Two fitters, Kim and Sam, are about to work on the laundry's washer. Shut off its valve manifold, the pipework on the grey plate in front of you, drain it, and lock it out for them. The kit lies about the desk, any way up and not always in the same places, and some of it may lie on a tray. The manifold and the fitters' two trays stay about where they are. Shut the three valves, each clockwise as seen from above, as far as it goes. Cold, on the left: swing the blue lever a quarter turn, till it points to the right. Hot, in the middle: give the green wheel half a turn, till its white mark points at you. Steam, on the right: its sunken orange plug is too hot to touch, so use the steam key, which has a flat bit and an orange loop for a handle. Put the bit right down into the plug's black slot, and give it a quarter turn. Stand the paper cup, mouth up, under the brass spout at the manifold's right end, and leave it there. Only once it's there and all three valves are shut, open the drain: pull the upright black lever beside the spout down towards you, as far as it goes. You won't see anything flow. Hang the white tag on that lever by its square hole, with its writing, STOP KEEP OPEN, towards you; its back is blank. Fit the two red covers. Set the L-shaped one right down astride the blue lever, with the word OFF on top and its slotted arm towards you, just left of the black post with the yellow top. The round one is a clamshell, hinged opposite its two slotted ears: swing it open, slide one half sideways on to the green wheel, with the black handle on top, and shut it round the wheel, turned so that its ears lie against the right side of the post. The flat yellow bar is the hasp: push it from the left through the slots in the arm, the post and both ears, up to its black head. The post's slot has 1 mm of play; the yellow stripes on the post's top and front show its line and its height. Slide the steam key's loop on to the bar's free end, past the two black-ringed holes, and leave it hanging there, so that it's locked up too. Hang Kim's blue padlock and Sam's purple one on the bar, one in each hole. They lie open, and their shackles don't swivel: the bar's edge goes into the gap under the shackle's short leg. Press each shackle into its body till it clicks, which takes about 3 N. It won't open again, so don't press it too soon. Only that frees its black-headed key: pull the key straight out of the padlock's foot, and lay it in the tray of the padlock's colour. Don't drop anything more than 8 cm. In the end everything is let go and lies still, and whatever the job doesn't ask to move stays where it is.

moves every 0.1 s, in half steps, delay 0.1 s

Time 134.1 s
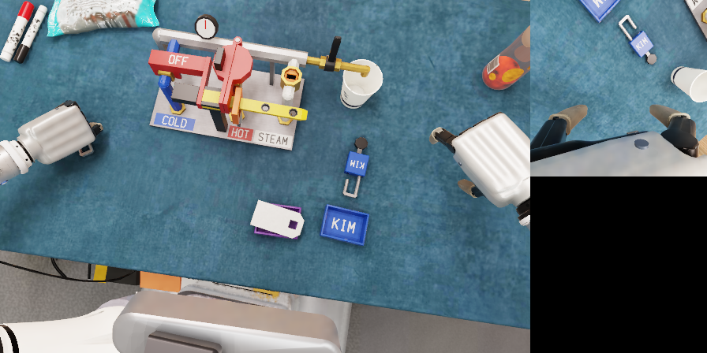C577 R570641290488598517444479580070e597554235 L402686316478588543590501544039e378590258

hold
R455494507486490518470 L502474500
R409490513470482534470 L504446498500500498490
R391486519468476536487 L541430493494500481490
R395490516468476538500 L579432485484500468490
